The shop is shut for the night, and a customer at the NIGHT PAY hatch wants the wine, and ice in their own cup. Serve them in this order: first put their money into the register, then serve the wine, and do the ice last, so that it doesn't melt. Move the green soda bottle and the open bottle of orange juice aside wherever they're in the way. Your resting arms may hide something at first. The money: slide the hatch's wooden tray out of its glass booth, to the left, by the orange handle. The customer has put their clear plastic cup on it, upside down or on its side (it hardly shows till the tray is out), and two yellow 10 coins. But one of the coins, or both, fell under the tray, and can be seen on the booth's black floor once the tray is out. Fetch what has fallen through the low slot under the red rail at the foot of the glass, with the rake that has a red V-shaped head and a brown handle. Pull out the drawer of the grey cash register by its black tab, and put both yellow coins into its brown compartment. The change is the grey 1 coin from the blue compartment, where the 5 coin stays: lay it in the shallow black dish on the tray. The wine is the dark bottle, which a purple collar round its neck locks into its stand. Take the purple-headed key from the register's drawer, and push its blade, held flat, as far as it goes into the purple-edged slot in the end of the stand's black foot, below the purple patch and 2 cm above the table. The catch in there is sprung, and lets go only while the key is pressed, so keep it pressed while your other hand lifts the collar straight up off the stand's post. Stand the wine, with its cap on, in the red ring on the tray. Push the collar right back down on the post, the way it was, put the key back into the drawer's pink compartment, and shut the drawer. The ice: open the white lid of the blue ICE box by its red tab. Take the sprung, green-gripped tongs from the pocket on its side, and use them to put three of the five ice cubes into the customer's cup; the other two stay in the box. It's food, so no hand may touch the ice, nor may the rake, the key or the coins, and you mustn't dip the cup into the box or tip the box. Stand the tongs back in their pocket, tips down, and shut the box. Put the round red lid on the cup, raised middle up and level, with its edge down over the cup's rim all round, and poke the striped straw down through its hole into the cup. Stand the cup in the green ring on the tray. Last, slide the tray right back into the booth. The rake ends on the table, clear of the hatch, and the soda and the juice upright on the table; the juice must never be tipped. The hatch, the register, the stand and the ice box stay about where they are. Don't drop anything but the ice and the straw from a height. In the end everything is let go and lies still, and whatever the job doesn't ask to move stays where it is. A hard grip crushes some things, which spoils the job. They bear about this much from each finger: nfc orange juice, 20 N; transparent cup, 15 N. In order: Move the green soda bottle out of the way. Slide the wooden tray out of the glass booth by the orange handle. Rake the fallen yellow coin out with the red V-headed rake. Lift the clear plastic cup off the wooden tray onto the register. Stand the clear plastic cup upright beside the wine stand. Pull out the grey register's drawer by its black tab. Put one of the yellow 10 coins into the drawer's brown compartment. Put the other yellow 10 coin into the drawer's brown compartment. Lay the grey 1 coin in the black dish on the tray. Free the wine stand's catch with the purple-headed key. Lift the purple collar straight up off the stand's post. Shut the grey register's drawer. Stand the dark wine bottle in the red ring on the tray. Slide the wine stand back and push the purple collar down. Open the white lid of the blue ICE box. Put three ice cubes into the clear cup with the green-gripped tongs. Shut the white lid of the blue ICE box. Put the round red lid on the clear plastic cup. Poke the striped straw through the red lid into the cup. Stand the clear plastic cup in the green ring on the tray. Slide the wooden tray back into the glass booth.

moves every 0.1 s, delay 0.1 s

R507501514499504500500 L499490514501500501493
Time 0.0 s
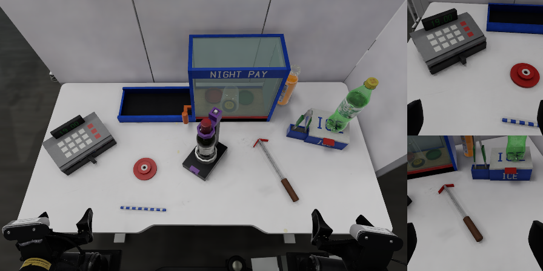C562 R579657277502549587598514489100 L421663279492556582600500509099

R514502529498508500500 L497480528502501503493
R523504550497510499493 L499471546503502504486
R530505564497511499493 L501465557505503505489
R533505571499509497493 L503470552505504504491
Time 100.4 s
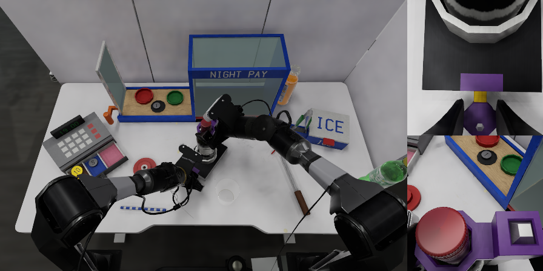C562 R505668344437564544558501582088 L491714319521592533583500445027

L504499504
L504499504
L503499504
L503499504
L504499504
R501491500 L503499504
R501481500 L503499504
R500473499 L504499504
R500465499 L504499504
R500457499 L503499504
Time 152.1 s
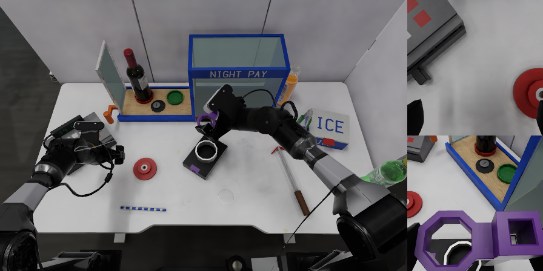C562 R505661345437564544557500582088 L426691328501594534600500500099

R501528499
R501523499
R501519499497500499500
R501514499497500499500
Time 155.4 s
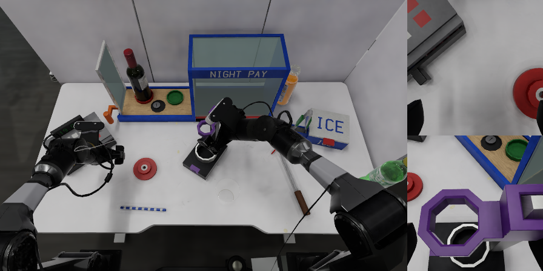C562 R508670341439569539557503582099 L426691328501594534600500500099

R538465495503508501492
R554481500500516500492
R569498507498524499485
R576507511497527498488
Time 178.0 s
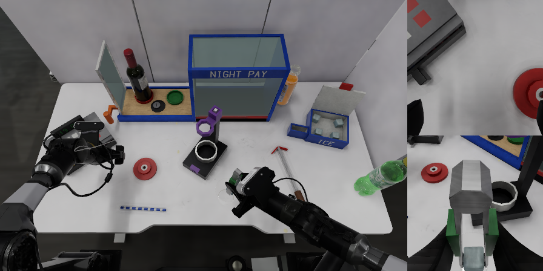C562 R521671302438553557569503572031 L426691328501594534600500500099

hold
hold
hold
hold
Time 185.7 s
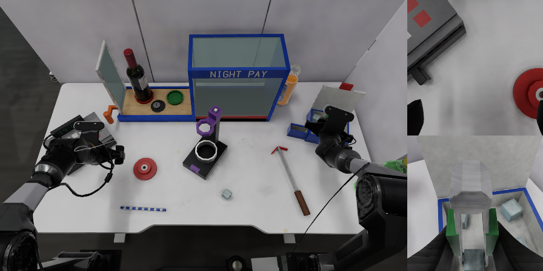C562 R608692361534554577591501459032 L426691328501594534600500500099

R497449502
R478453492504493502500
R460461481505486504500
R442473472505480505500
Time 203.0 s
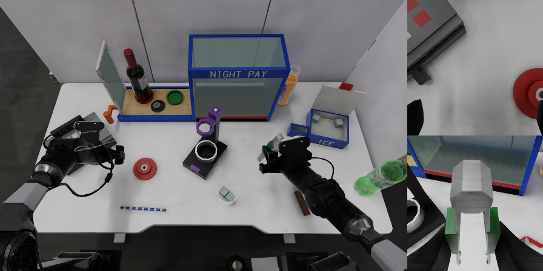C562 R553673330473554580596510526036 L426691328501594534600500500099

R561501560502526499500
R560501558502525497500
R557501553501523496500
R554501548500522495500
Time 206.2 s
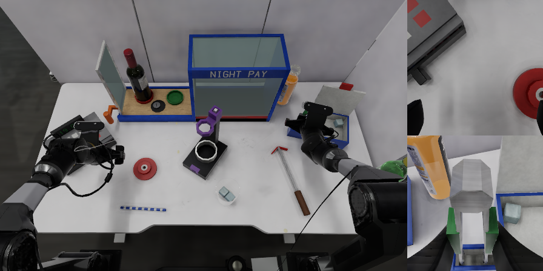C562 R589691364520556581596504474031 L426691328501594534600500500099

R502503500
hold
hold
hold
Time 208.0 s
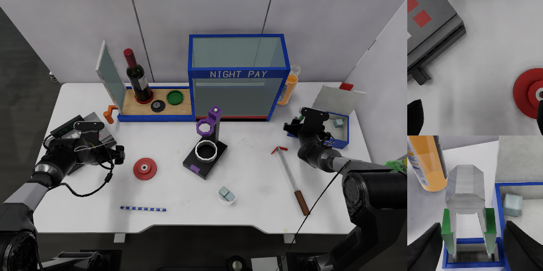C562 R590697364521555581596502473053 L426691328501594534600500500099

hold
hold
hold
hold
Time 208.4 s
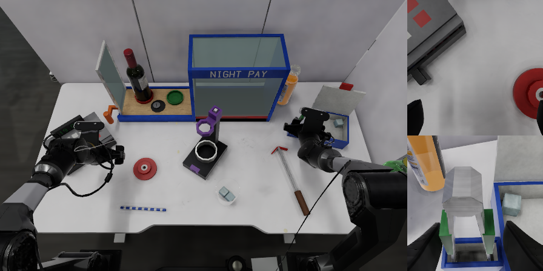C562 R590698363522555580596502473053 L426691328501594534600500500099

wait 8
R497492488 L511506499506503500500
R494484475 L521513498512507499500
R496475471500498506500 L532519498517511498500
R500471474501496511500 L538519499520514498500
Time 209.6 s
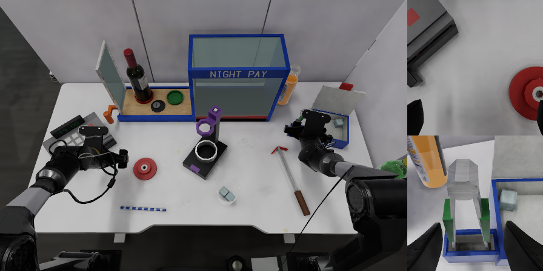C562 R589694359521556580596502473053 L430695327503592540600499495099

R507468481498495512500 L542519500521515497500
R514466486495495511500 L542518500521515497500
R521463491489497504500 L537516501517513497500
R526457495485500498500 L532515500514511497500
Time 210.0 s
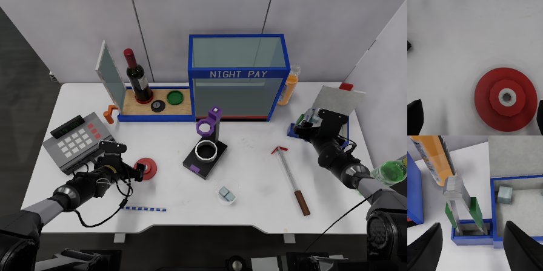C562 R591684353509560579596515477053 L443703325513581557598499478099

R534458507481503493500 L521508501509507498500
R542461517479506490500 L511503501505503499500
R543472529481505493500 L504500501
R540485536481505496500
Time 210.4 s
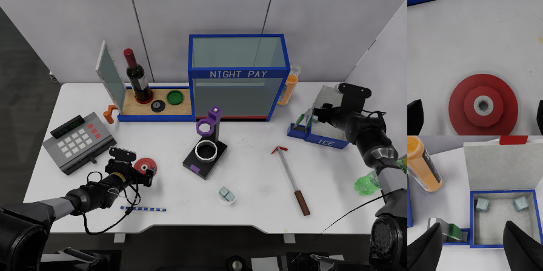C562 R601669357514573566596505474053 L449705326520575563596499471099

R537494540484502499500 L501501499
R534497542487500502500 L502501499
R530498538492498503500
R526498534495497503500
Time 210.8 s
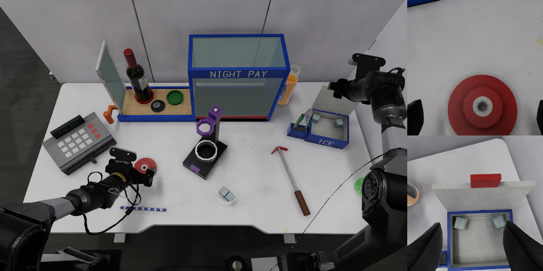C562 R614666371516583553596500471053 L449705326520575563596499471099

R516500520497498502500
R508500509
R502500502
hold
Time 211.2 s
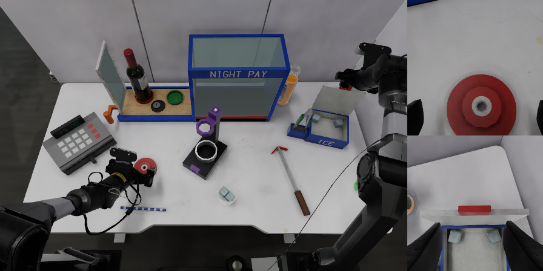C562 R619666378513585550596501473053 L449706326520575563596499471099

R502500501
R502500502
R502500501
hold
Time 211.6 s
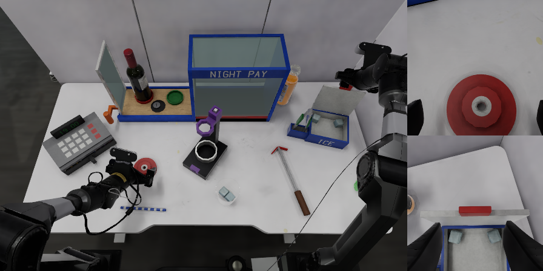C562 R619666378513585550596501473053 L449706326520575563596499471099

hold
hold
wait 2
R502508504
R503517508
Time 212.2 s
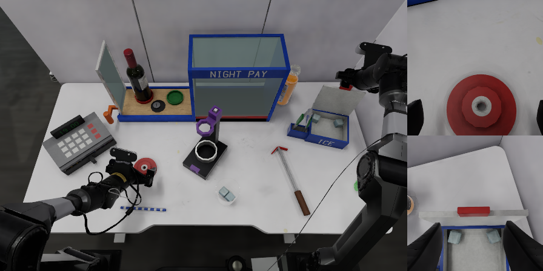C562 R619666378513586550596501473053 L449706326520575563596499471099

R504523513
R505525516
R504522515
R504516513
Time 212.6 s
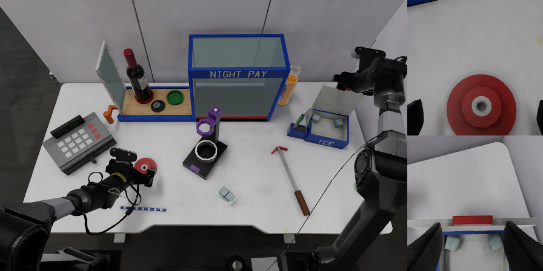C562 R620674381513586549596501473053 L449706326520575563596499471099

R503507509
R501500506
R501499504
R501499503
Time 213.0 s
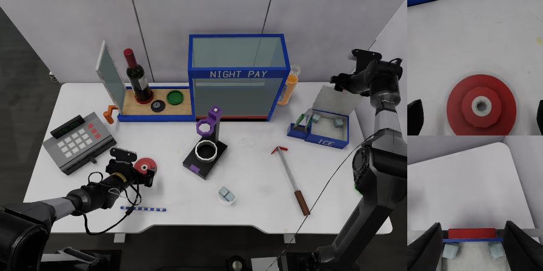C562 R621677383513586549596501473053 L449706326520575563596499471099

R500499503
R500499502
R500499502501500500495
R500499502501500500495
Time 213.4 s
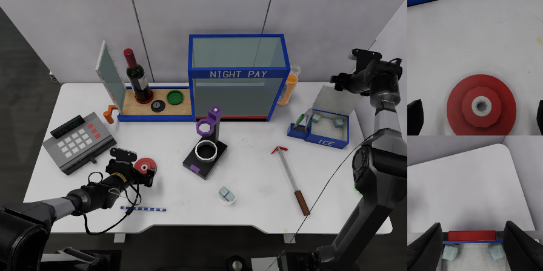C562 R621677384513586550596501473053 L449706326520575563596499471099

R500499501500500500495
R500499501500500500495
R500499500500500500495
R500500499500500500495
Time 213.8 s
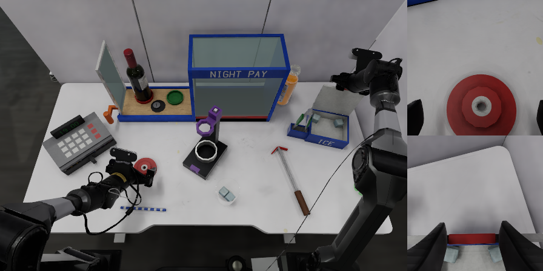C562 R621677384513586550596501473045 L449706326520575563596499471099

R500501499500500500495
R500501499500500500495
R500501499500500500495
R500500499500500500495
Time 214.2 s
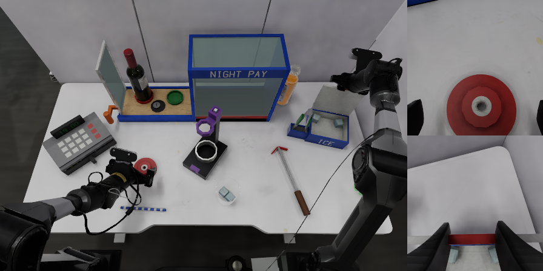C562 R621677384513585550596501473038 L449706326520575563596499471099

R500500499500500500495
R500500499500500499495
R500500499499500499495
R500500499499500500508
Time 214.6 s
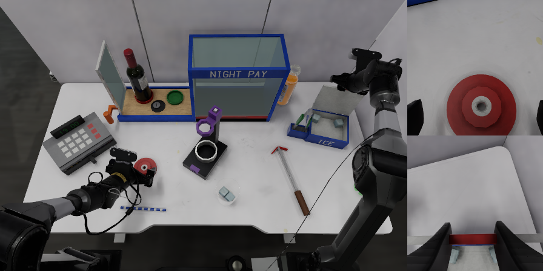C562 R621677384513585551596502473036 L449706326520575563596499471099

R497500487 L502509503
R494500475498500500500 L504518507
R491503465496501501500 L504522510
R490506460496501502500 L504521512
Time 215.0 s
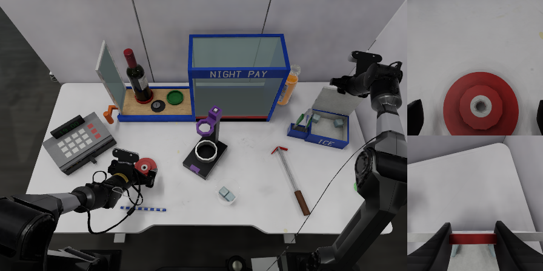C562 R620676380513585551597501474036 L450710326519576562596500470099

R490511460496501502500 L504518513
R490514460496501502500 L505515514
R491518462495502502500 L504508511
R491522463495502502500 L503501508
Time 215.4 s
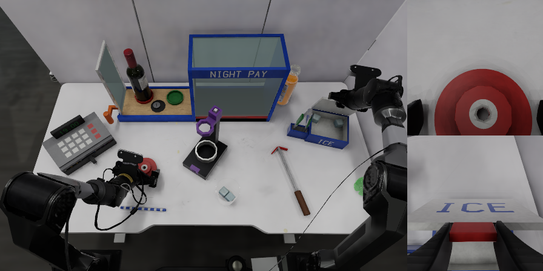C562 R616679368512587548597500475036 L450717328519576562596500471099

R492526465495502502500 L503498506
R492529466495501502500 L502498504
R493533469495501502500 L502498504
R493537472495501502500 L502498504
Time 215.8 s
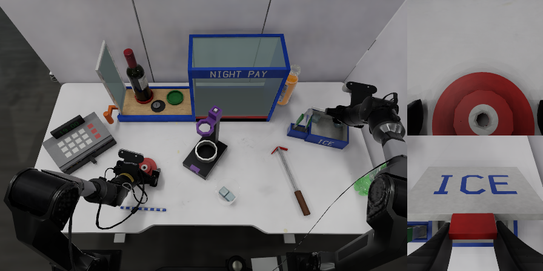C562 R613685357512588546597500474036 L451718329519576563596500471099

R495539476495501502500 L502498504
R496540480496502502500 L501498502
R497537486497502501500 L500499501501500500477
R499534491497501501500 L500500500500500500477
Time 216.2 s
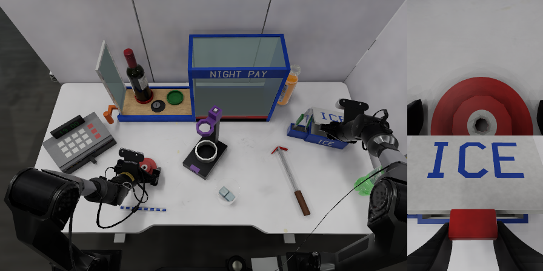C562 R611696349511590542597501474036 L451717330519575563596500471093

R500532495497501501500 L500500500500500500489
R500529498 L500500500500500500495
R501525501499501501500 L500500500500500500495
R502523503 L500500500500500500495
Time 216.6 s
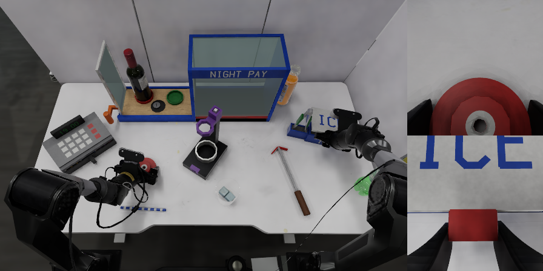C562 R610705346510592539596501474036 L451717330520575563596500471082

R502516504 L500500500500500500505
R502509504
R502503505
R502502505
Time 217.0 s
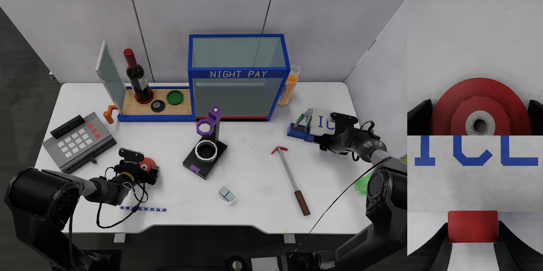C562 R610709346509592538597501474036 L451717330520575563596500471082

R502502505
R502502505
R502501505501501500516
R502499505501501500516
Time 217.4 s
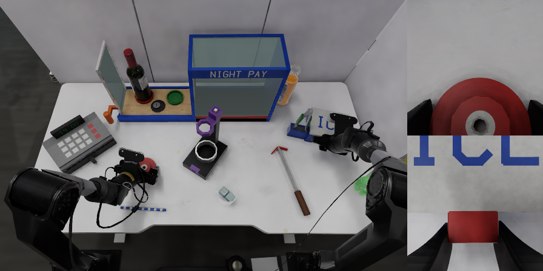C562 R610710346509592538596501474040 L451717330520575563596500471082

R501498503500500500509
hold
R500500497
R500501497
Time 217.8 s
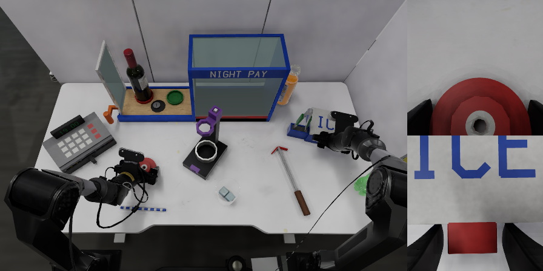C562 R611709348510591540596501473052 L451717330520575563596500471082

R499501497
R499501498
hold
hold
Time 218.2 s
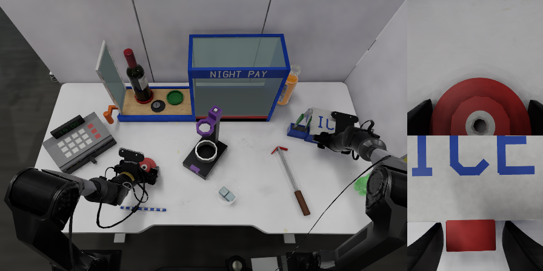C562 R611710347510592539596501473052 L451717330520575563596500471082

hold
hold
R498488495 L500485499
R497476490 L501470499
R485466481500498500500 L519461488502508499500
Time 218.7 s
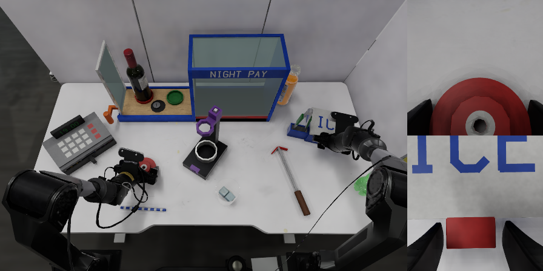C562 R611708346510592538596501473052 L451715330520575563596499471082

R473463474500495500500 L536460477503515498500
R455472466497490500500 L551466467504521497500
R442480462496487501500 L557472459504523497500
R438486461495486501500 L560475456504524496500
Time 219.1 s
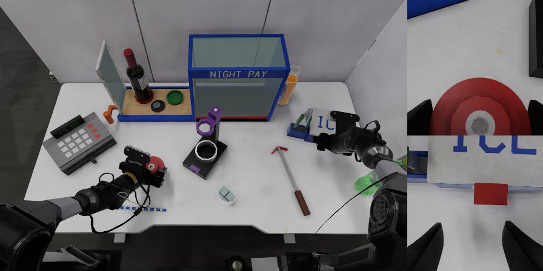C562 R602697339507592538598501480052 L464702323533571562589498455082

R441488462495487500500 L560475456504524496500
R453490469496489500500 L560475457504524496500
R463492474497492500500 L560474458505524496500
R479495484499495500500 L559472462505523496500
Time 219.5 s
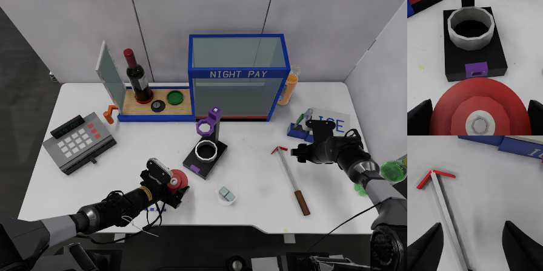C562 R583692329500594534600501495052 L485695308553566553572497431082

R492498490 L557471464505522495500
R498500495 L547476470504518496500
R499501496 L538480475504515497500
R500501496 L522488485502509498500
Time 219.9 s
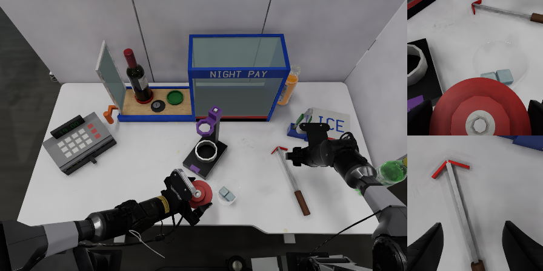C562 R579691326499594534600502498052 L503686297568561541554498416082

R500500496 L510495493501505500500
R500500498 L503499497
L502500498
L502500499
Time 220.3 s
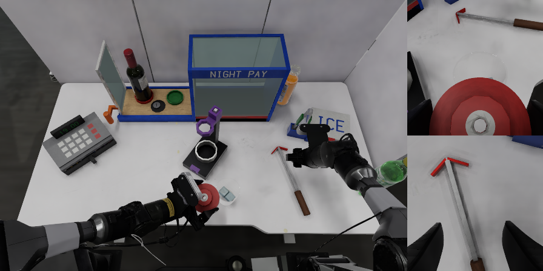C562 R579692326500594533600501498052 L506685294570560538548499412082

L502499499
hold
hold
hold
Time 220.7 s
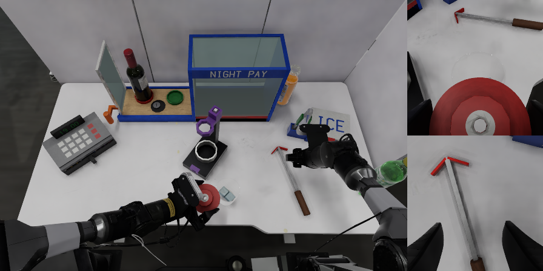C562 R579692325500594533600501498052 L507685294571560538548499412082

hold
hold
L512503507501500499500
L523507514
L534508521502500497500
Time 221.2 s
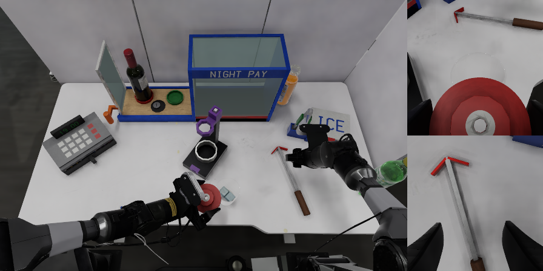C562 R579692325500594533600501498052 L508686295570561538548499412082

L538508524502500496500
L530510520502499496500
L521512514502499497500
L512510510
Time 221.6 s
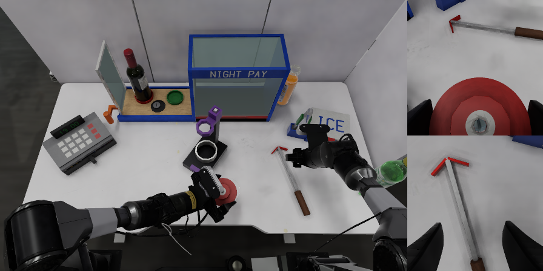C562 R579692325500594533600501498052 L520690300572559538547500412082

L507507508
L506502508500499499500
L506500507
L503503505497499503500
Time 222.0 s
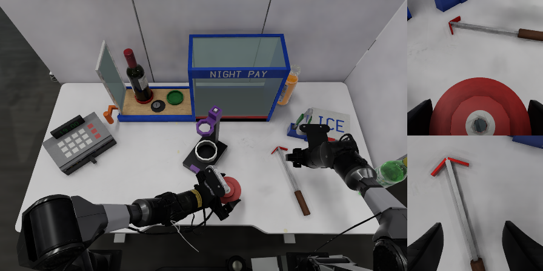C562 R579692325500594534600501498052 L523692302572558538547500412082

L500505503496499507500
L498507502494500509500
L497508501494500510500
L497508501493500510500
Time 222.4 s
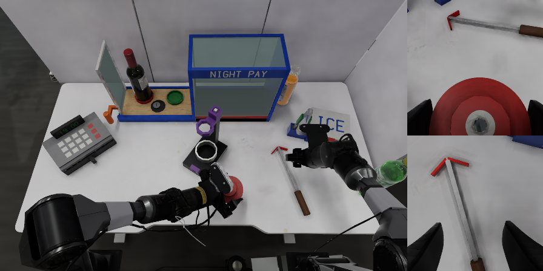C562 R579692325500594534600501498052 L524693303568564536547499412082

L497508501493501510500
L497507501495500507500
L496506501497500504500
L496505501498500502500
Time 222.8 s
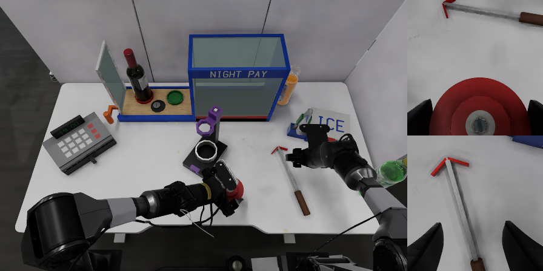C562 R579692325500594534600501498052 L525694303563571531546498411082

L496504501
L496504502
L496503502
L497503501
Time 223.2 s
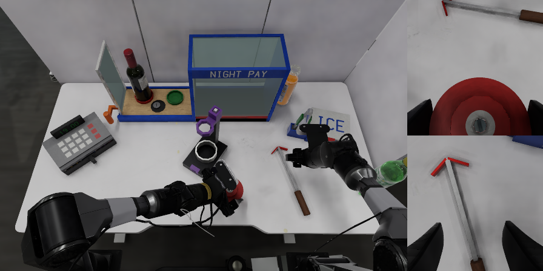C562 R579692325500594534600501498052 L525694303563572531546498411082

L497503501
L497503500
L498503500
L498503500
